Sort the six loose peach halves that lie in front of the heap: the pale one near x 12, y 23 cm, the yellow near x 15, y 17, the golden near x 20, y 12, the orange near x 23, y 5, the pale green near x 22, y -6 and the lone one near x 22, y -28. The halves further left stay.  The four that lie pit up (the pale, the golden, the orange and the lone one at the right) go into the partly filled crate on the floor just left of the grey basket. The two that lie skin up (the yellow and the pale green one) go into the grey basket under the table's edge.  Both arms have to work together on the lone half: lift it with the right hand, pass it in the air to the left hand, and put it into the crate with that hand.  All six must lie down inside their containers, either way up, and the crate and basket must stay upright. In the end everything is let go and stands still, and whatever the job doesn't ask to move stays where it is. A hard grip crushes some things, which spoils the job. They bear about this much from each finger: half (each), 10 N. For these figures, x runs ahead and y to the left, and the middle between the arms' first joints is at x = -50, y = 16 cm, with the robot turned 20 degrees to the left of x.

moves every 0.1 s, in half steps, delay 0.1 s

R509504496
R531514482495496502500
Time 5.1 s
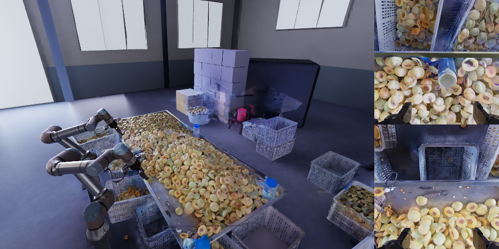C524 R431718519539588525451497587087 L340718678542588523450501586088

R566530462489492504500
R607552438482486504500
R647578413476480508500
R682610392470474510500
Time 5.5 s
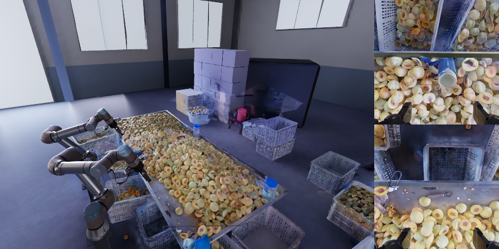C524 R440723515537590522447501585087 L340718678542588523450501586088

R705646372467468512500
R664622396472474511500
R669650390471470512500
R670678384470468514500
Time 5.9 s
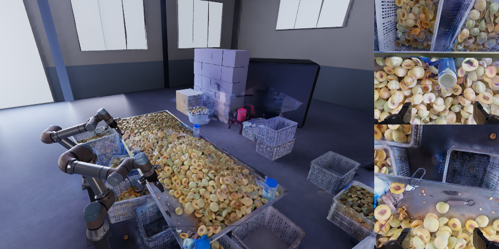C524 R462738501530594515437508577087 L340718678542588523450501586088

R634646406476474512500
R639678397475470514500
R635702396474468516500
R605664416479474514500
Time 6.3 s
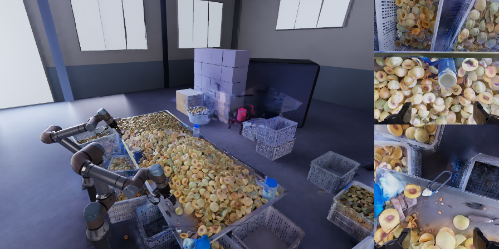C524 R479758489523597507428512568087 L340718678542588523450501586088

R602686412479472516500
R591692416479472516500
R583696419479472514500
R570682428482476513500
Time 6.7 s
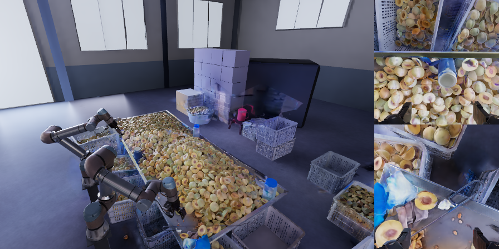C524 R492781479516599501419513558087 L340718678542588523450501586088

R550644445486480511500
R532598462492488507500
R518558478496492504500
R509530487
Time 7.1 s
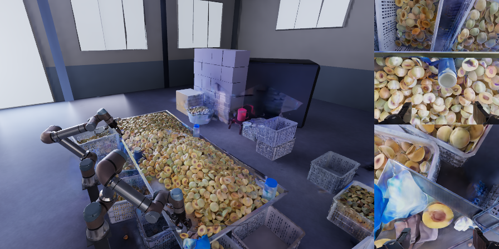C524 R497798473512599497415512551087 L340718678542588523450501586088

R505514494
R503506495
R502502496
hold
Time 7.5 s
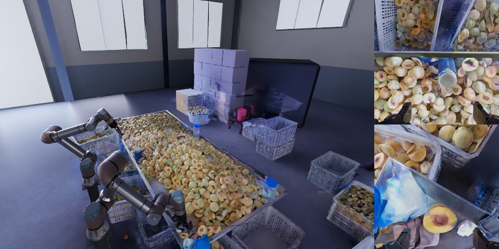C524 R498799472511599497414512550087 L340718678542588523450501586088

hold
hold
hold
hold
R500510500500502500484
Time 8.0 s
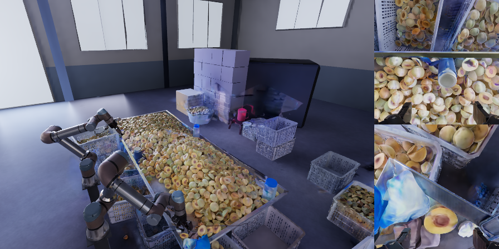C524 R498799472511599496414512550087 L340718678541588523450501586088

R501520498500504500484
R500526496500504500484
R499532497
R499534497
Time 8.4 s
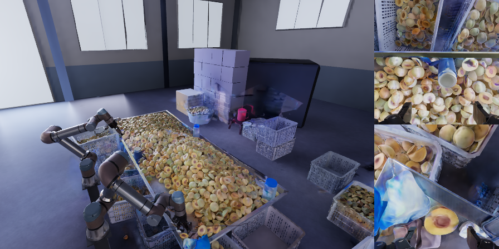C524 R498801471512599496415512551071 L340718678541588523450501586088

R499532497500504500500
R499530497
R499528497
R499526497
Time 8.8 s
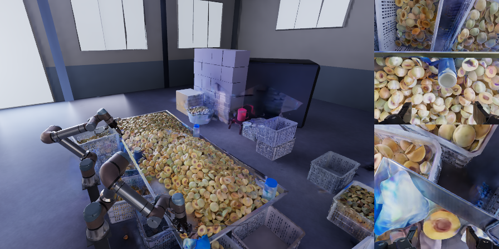C524 R498805471512599496415512552071 L340718678541588523450501586088

R499524497
R498522499
R498522499
R498520499
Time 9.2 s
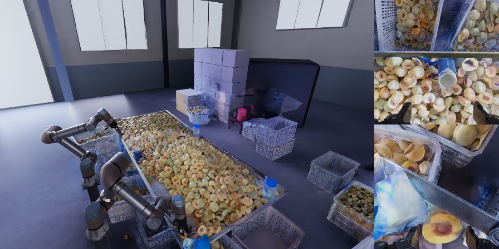C524 R498807471512599496416512552071 L340718678541588523450501586088

R500516500
R500514500
R500514500
R500512500
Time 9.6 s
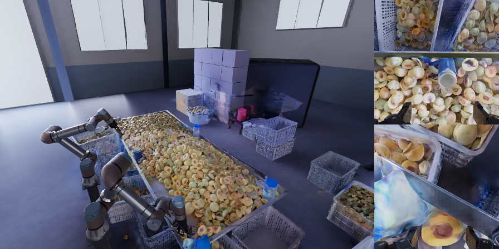C524 R499809471512599496416512552071 L340718678541588523450501586088

R497512501
R497512501
R497512501
R499512502
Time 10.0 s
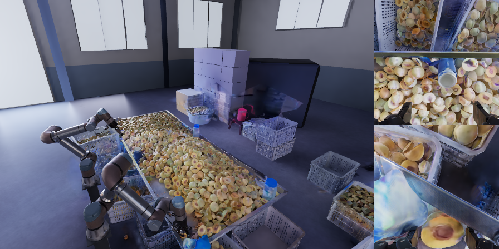C524 R499810471512599496416512552071 L340718678541588523450501586088

R500510500
R500510500
R500510500
R500510500
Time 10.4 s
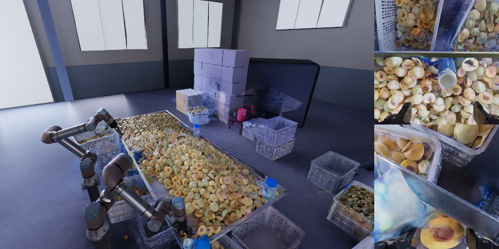C524 R499811470512599496416512552071 L340718678541588523450501586088

R499510502
R499510502
R497510501
R497508501
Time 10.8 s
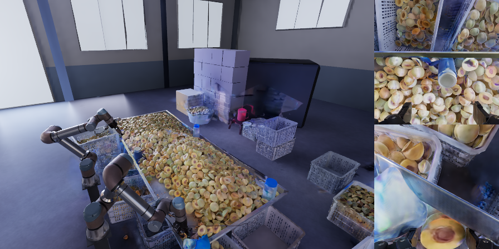C524 R499812470512599496416512552071 L340718678541588523450501586088

R497506501
R497504501
hold
hold
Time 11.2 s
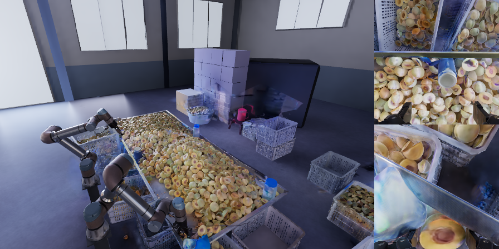C524 R499813470512599496416512552071 L340718678541588523450501586088

hold
hold
hold
hold
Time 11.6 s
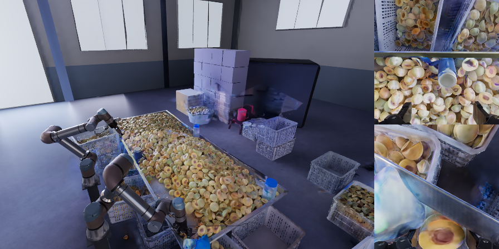C524 R499813471512599496416512552071 L340718678541588523450501586088

hold
hold
R500500500500500500492
R500500500500500500492
R500500500500500500492
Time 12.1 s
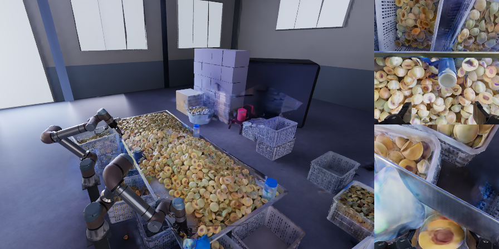C524 R499813471512599496416512552071 L340718678541588523450501586088

hold
hold
hold
hold
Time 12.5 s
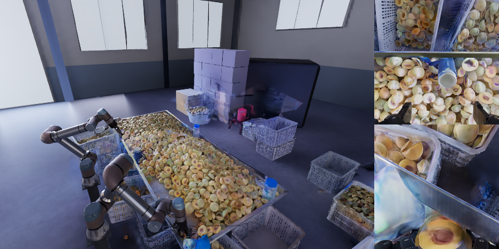C524 R499813471512599496416512552064 L340718678541588523450501586088

hold
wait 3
R496472507502504501500
R484412523508512506500
R469350540513522511500
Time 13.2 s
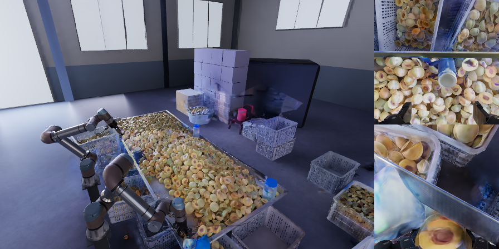C524 R498812471511599496416511553064 L340718678541588523450501586088

R463330546513524511500
R469360540512518508500
R477404529506512505500
R487444516504506502500
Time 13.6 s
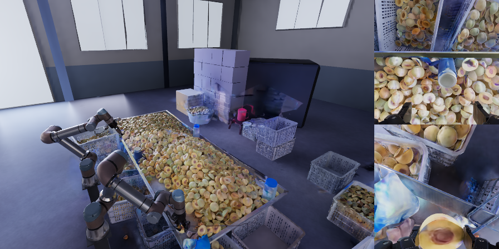C524 R494794475506600501421505561064 L340718678541588523450501586088

R494470508
R497484505
R500490504
R501494503
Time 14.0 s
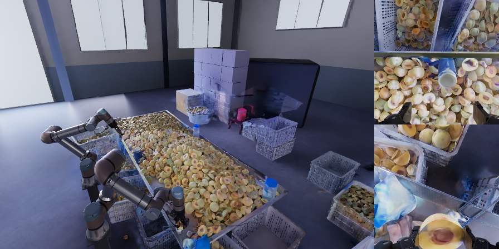C524 R493791476506600501421504562064 L340718678541588523450501586088

R502496501
hold
hold
hold
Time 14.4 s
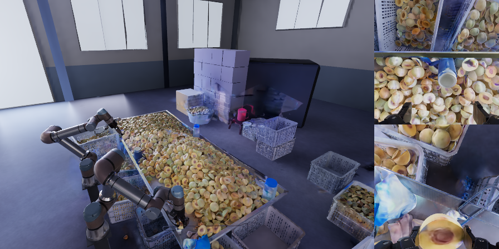C524 R493790477506600501421504562064 L340718678541588523450501586088

hold
R496504503501502503500
R482506513504504506500
R463510529509508513500
R435514550514514521500
R404514571520520528500
R375512589524526537500
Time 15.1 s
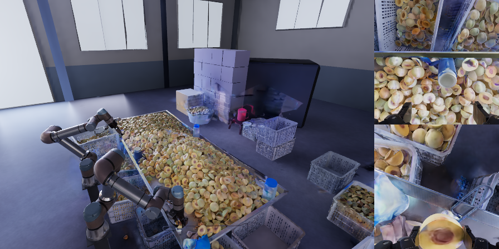C524 R489791480501600505424497565064 L340718678541588523450501586088

R345508608528532547500
R319502624529538557500
R295492637529544566500
R274478648529548575500
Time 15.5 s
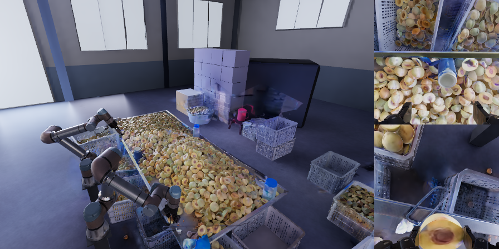C524 R470792494483597518436475573064 L340718678541588523450501586088

R321478616521538560500
R310464620519540565500
R297450624515544572500
R273430637513550585500
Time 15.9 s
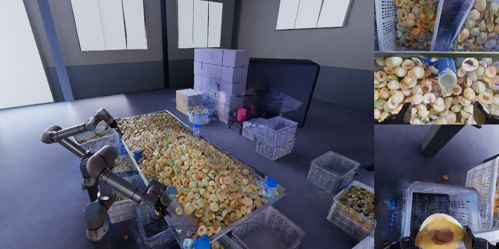C524 R446789509461587532460453579064 L340718678541588523450501586088

R317440610510540570500
R307424613508542578500
R301408615504544585500
R286386623501548597500
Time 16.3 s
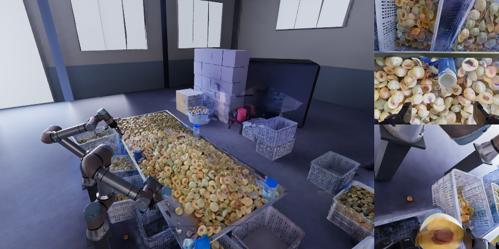C524 R422781523443569544492442581064 L340718678541588523450501586088

R330404598498538580500
R330392598495536585500
R335382596491536589500
R330366598486536598500
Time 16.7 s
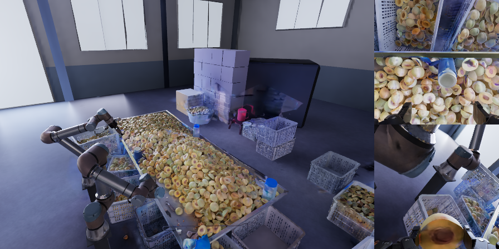C524 R400768536430546555526445580064 L340718678541588523450501586088

R333356597483536606500
R344352592479532608500
R361356585478528606500
R380364574479524599500
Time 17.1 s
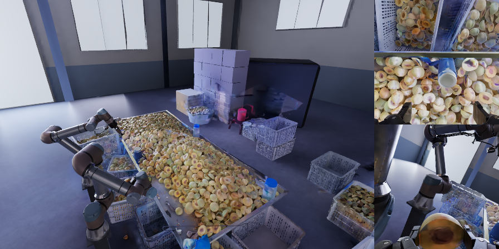C524 R380751548425519563557470576064 L340718678541588523450501586088

R400378566479520590500
R419392555479516581500
R435410546483512570500
R452428534486508555500
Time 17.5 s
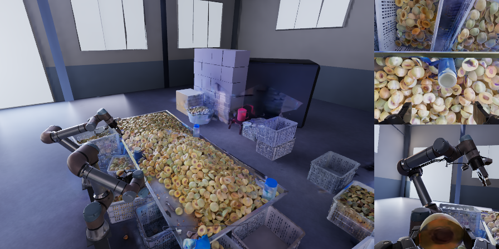C524 R368737555428497569569499572064 L340718678541588523450501586088

R466450523489504539500
R479468516494502526500
R487482509496502516500
R493490505498500508500
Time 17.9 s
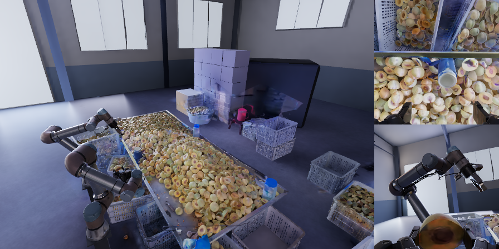C524 R364731558430489571569513571064 L340718678541588523450501586088

R496496503
hold
hold
hold
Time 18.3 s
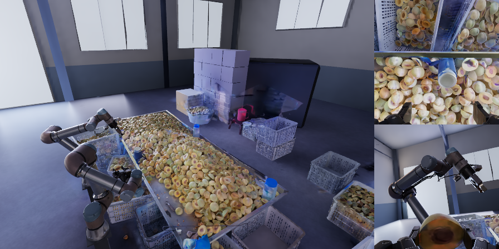C524 R364730558430488570569515571064 L340718678542588523450501586088

hold
L511502492496502498500
L540508464490504493500
L584518421480508486500
L630528366466514478500
L666536303451522473500
L636530331457518478500
